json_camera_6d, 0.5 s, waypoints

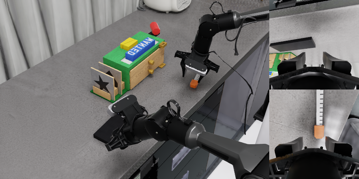R 215 -50 1259, -12 71 70, 90 37 -22, 54. L -39 129 948, -47 25 85, -74 41 -53, 42. Camera 806, 0 -78 -63
{"right": {"position": [0.215, -0.050, 1.259], "rotation": [0.418, -0.600, 0.683, 0.901, 0.372, -0.224], "gripper": 0.054}, "left": {"position": [-0.039, 0.129, 0.948], "rotation": [0.480, 0.877, 0.010, -0.743, 0.413, -0.526], "gripper": 0.042}}

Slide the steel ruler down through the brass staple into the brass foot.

{"right": {"position": [0.226, -0.052, 1.256], "rotation": [0.412, -0.612, 0.675, 0.907, 0.349, -0.237], "gripper": 0.054}, "left": {"position": [-0.063, 0.143, 0.927], "rotation": [0.531, 0.841, 0.107, -0.639, 0.480, -0.602], "gripper": 0.043}}
